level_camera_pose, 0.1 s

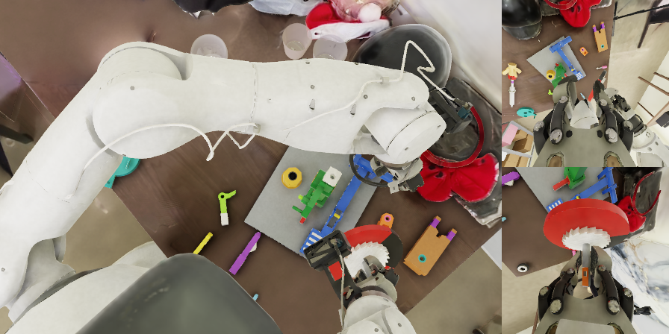R 203 1049 3, 14 90 42, 80 -35 49, 15. L 240 958 156, 25 96 -15, 54 -26 -80, 27. Camera 1264, 0 98 17, 100 0 0
R551762251514590542580465549015 L560739289525596485554474420027

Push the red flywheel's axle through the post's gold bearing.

R554761254513584553572455552000 L560739289525596485553474420028
